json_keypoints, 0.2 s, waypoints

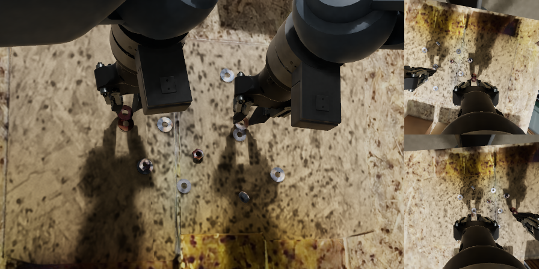R 397 -58 21, 0 0 -100, 12 99 0, 20. L 414 109 21, 0 -1 -100, -12 99 -1, 20. Camera 148 199 700, 31 -26 -91, -9 -97 25
{"right": {"points": [397.5, -57.8, 141.0, 394.9, -77.6, 20.9, 399.6, -37.7, 21.0]}, "left": {"points": [413.9, 109.8, 140.8, 411.3, 128.9, 20.7, 416.2, 89.1, 21.0]}}

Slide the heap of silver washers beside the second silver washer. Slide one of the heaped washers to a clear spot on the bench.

{"right": {"points": [391.1, -57.0, 142.0, 389.3, -70.9, 22.0, 392.7, -42.8, 22.0]}, "left": {"points": [413.7, 109.7, 141.4, 411.7, 123.3, 21.3, 415.1, 95.0, 21.5]}}
